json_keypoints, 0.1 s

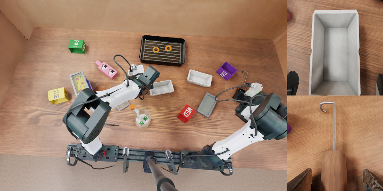R 375 -515 16, 80 -31 -51, -36 -93 -1, 56. L 360 79 76, 54 15 -82, 26 -97 -1, 91. Camera -19 39 858, 37 1 -93, 6 -100 1
{"right": {"points": [279.0, -477.8, 77.1, 389.1, -479.2, 16.1, 361.6, -550.3, 15.7]}, "left": {"points": [294.7, 60.8, 174.9, 374.6, 25.4, 75.6, 345.5, 132.9, 76.3]}}

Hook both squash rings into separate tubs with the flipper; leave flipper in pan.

{"right": {"points": [280.8, -478.1, 79.2, 390.9, -479.5, 18.2, 363.5, -550.2, 17.6]}, "left": {"points": [294.7, 60.9, 174.9, 374.6, 25.3, 75.6, 345.5, 133.0, 76.2]}}
